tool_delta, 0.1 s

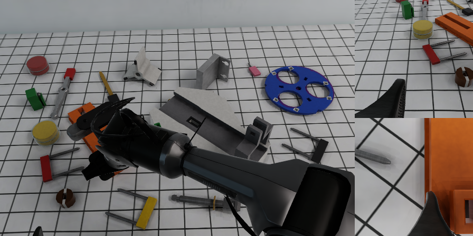R -139 552 349, -30 87 40, 78 -2 62, 51. L -264 454 157, -7 36 93, 100 7 5, 100. Camera 581, -2 77 63, 100 2 0

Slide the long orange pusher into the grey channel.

R503503500500501502499
